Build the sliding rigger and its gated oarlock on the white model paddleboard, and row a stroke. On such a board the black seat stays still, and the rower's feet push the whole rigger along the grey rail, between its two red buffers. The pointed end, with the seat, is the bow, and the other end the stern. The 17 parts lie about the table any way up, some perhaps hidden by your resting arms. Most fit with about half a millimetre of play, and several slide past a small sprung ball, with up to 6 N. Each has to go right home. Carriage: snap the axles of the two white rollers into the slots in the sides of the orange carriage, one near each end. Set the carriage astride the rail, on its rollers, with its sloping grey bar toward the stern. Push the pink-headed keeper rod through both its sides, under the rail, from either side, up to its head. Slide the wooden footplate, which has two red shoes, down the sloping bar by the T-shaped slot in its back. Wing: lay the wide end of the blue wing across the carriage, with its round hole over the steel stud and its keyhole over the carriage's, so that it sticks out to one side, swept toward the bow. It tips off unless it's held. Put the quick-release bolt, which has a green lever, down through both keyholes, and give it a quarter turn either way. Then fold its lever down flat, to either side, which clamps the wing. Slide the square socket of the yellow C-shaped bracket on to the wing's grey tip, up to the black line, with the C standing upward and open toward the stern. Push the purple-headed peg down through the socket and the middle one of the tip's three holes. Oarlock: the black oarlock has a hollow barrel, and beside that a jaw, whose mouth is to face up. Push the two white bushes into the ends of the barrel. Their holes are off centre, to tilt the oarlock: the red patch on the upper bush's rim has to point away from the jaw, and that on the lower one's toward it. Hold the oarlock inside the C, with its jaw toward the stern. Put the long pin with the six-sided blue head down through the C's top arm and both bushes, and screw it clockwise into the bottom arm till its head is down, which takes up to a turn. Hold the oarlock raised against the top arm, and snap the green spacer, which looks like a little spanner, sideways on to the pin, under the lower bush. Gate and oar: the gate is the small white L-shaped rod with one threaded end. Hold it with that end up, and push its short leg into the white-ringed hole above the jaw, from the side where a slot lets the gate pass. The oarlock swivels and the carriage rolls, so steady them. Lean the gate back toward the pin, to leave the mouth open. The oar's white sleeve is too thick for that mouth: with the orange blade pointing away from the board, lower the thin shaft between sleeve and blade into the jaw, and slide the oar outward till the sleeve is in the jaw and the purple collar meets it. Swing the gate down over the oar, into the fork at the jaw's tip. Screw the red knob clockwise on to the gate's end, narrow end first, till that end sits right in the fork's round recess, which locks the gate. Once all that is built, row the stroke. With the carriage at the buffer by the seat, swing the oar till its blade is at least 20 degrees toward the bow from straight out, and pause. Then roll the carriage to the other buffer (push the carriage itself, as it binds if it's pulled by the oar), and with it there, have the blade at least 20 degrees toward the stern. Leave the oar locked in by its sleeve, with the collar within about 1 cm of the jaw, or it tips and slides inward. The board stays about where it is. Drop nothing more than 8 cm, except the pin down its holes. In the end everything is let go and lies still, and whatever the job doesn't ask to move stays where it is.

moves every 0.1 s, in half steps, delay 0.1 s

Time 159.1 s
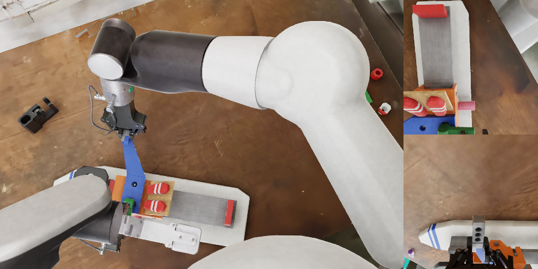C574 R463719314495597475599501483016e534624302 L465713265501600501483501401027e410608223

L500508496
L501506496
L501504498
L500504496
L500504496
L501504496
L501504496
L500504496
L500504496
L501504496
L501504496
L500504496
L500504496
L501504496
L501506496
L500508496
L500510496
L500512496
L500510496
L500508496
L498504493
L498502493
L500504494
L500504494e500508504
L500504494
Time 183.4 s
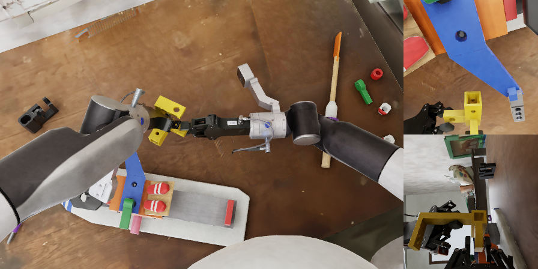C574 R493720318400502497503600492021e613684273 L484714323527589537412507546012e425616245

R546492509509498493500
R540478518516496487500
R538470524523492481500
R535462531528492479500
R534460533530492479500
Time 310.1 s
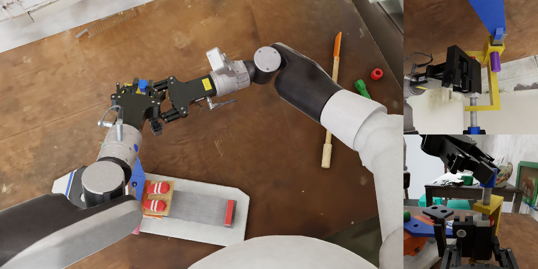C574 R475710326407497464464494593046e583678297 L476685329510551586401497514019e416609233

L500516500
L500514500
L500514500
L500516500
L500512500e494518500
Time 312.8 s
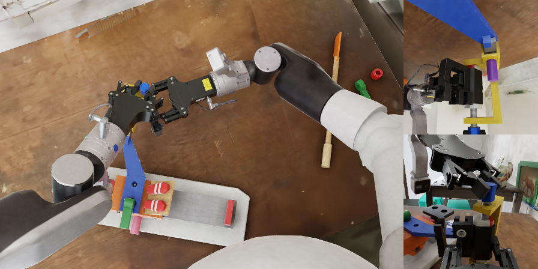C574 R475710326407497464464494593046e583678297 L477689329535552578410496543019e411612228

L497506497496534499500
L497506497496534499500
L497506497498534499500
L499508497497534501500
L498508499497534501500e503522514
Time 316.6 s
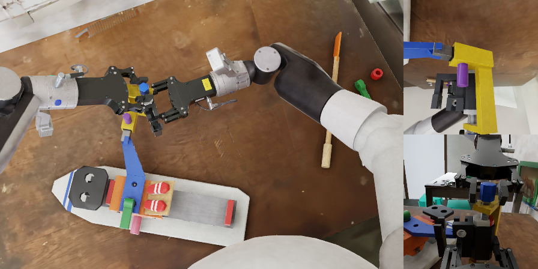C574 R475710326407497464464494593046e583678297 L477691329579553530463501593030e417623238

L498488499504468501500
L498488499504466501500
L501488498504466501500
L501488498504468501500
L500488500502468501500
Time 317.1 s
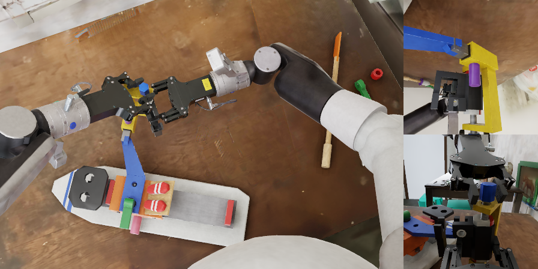C574 R475710326407497464464494593046e583678297 L477691329565554553438499578030e410618229

L500488500503468499500
L502486501504468500500
L504488501504468501500
L506488502504468501500
L504488501504468500500
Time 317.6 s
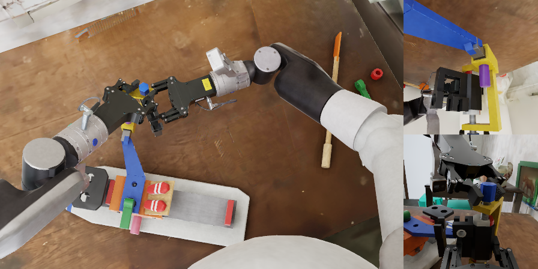C574 R475710326407497464464494593046e583678297 L476691329542554573414497551030e408617225

L506490500504468500500
L509492499503484499500
L513492501
L502490505
L500490506
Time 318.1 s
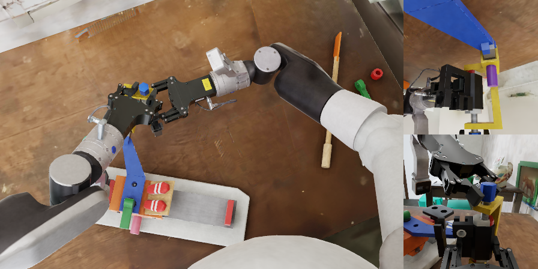C574 R475710326407497464464494593046e583678297 L476691329532553579408497539030e408618226

L500490506
L500490506
L500490506
L500490506
L500492504
L500494504
L501496503
L501496503
L502496501
L502496501
L502496501
L502496501
L502496501
hold
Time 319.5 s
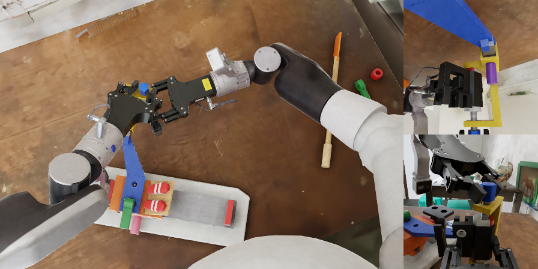C574 R475710326407497464464494593046e583678297 L476690329532552579408497539030e408618226

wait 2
L500498500
L499494502
L499496502500500500495
L498500499500500500495
L498502499500500500490
L498502499498500499490
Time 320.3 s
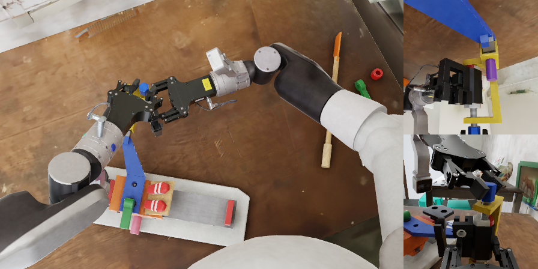C574 R475710326407497464464494593046e583678297 L476689330532552580408497539025e409617226

L498502499498500499490
L498502499500500500491
L499502497500500500495
L499502497500500500495
L498504499500500500495
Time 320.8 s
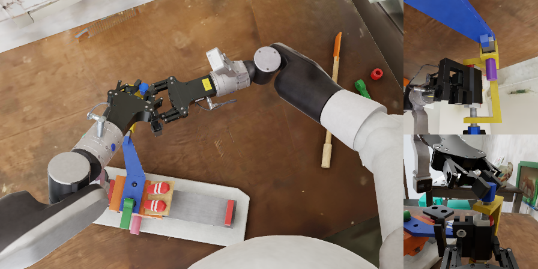C574 R475710326407497464464494593046e583678297 L477689330532552579408497539019e408617225

L498504499498500499505
L498504499498514499500
L499504497498528499500
L497504497498534499500
L498504499497534501500
L498504499497534501500
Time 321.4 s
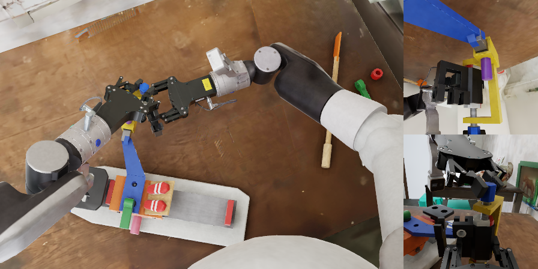C574 R475710326407497464464494593046e583678297 L477689329548552571418497557019e408617225

L496506499497534501500
L496506499498532499500
L498506499496532499500
L498508499496534500500
L498508499497534501500
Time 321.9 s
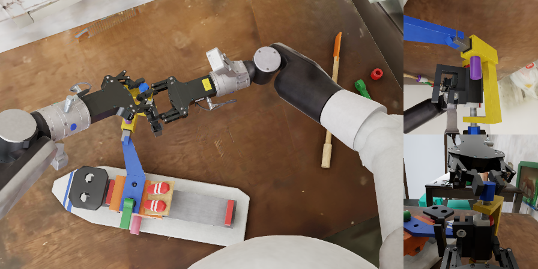C574 R475710326407497463464494593046e583678297 L477689329568553551441498580019e410618229

L498508499498534499500
L498508499498534499500
L498510499497534501500
L500510500497534501500
L500510500497534501500
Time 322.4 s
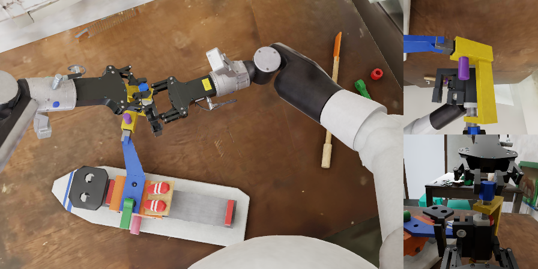C574 R475710326407497464464494593046e583678297 L477688328582553523473499596019e418623240

L498510499497532501500
L497510501498518499500
L499510502
L500506500
L498504499
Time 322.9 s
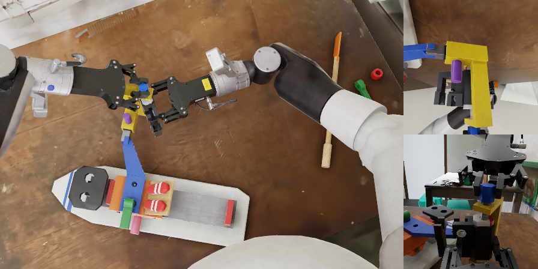C574 R474710326407497464464494593046e583678297 L477689329584553510488500599019e426629248

hold
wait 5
L500502500497500501514
L500502500499500502511
L501500498500500500507
hold
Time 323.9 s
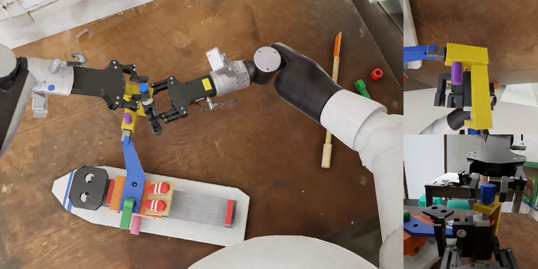C574 R475710326407497464464494593046e583678297 L477690328584553510488501599030e425628247

hold
hold
L500496500500484500500
L499496502502470501500
L495494496502468501500
L497494497500468500500
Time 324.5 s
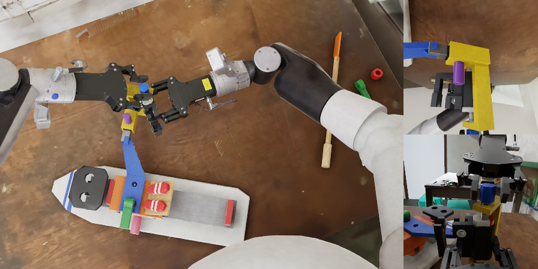C574 R475710326407497464464494593046e583678297 L477690329581553526470500595030e419624241

L500496496500466500500
L500496496502466501500
L500496494502468501500
L500494496500468500500
L500496496500466500500
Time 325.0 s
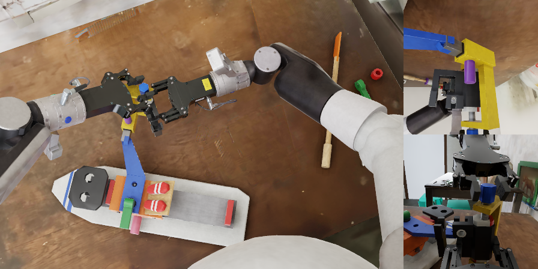C574 R475710326407497464464494593046e583678297 L477690330568553551441499581030e411619230

L499496497502466501500
L502498494500468500500
L503496497500468500500
L503494497502468501500
L503496497502468501500
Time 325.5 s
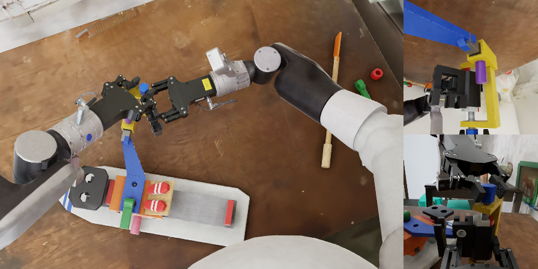C574 R475710326407497464464494593046e583678297 L476690330550553569420497560030e408617225

L503498497500468500500
L506500496500468500500
L509500495500482500500
L510500495
hold
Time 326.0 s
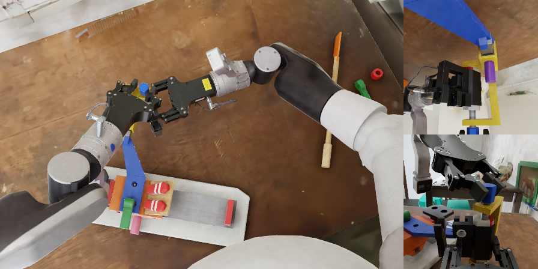C574 R475710326407497464464494593046e583678297 L476690330531552579408497538030e408618226

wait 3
L502498501499500502500
L502498501499500502495
L500498500501502503495
L499498502501500503490
L500498500500500500490
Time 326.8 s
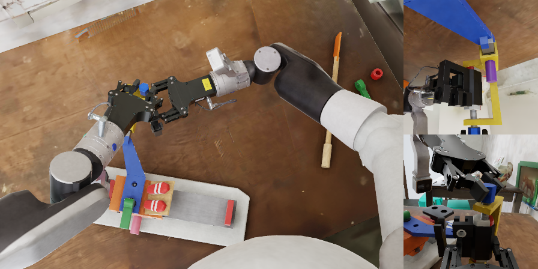C574 R475710326407497464464494593046e583678297 L476690330531553579408496539024e409618226

L500498500500500500490
L500498500500500500491
L500498500500500500495
L500498500500500500495
L500498500500500500495
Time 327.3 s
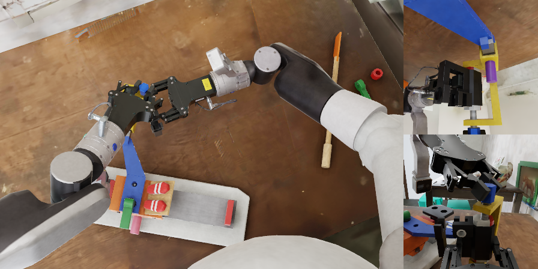C574 R475710326407497464464494593046e583678297 L476690330531553579408496538019e408618226

L500498500500500500505
L500500500500516500500
L500500500500532500500
L497500501498534499500
L497500501497532501500
L498500499499534502500
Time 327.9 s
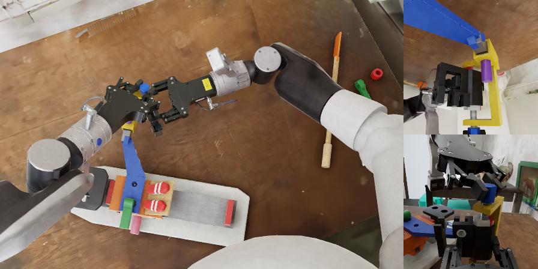C574 R475710326407497463464494593046e583678297 L477690329549553569420497560019e408617225

L498500499500534500500
L497502501498534499500
L499504502498534499500
L499504502500534500500
L499506502500534500500
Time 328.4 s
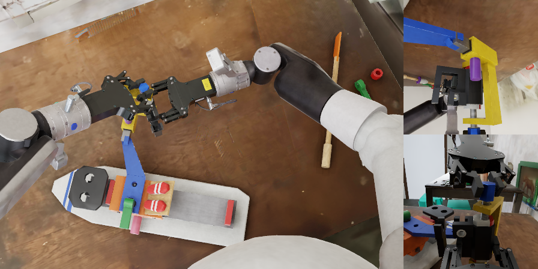C574 R475710326407497464464494593046e583678297 L477689329567553551441498581019e411618229

L499506502497534501500
L499506502497534501500
L500506500500534500500
L500506500500534500500
L499508502497534501500
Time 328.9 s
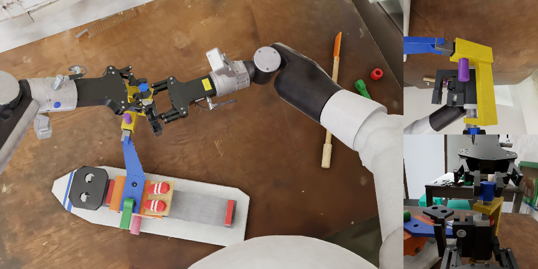C574 R475710326407497464464494593046e583678297 L477689328581553524473499596019e418623240

L499508502497534501500
L499508502500518500500
L501508503
L500506500
L498504499
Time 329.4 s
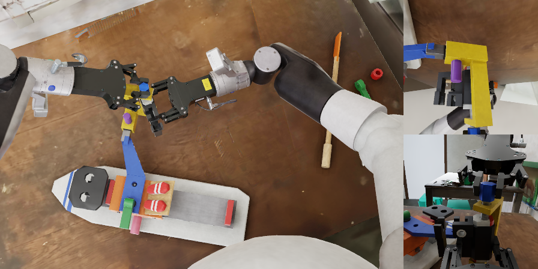C574 R475710326407497464464494593046e583678297 L477689329584553511487499599019e425628247

L498504499
L498504499
L498504499
L498504499
L498504499
L498504499
L500504500
L500504500
L500504500
L500504500499500502514
L500504500499500502511
L500500500498500499507
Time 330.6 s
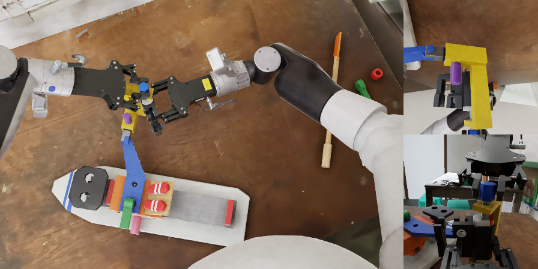C574 R475710326407497464464494593046e583678297 L477690329583554511487499599030e425628247

L502496501
L502494501
L502494501
L504492501500486500500
L504490501502470501500
L497486497502468501500
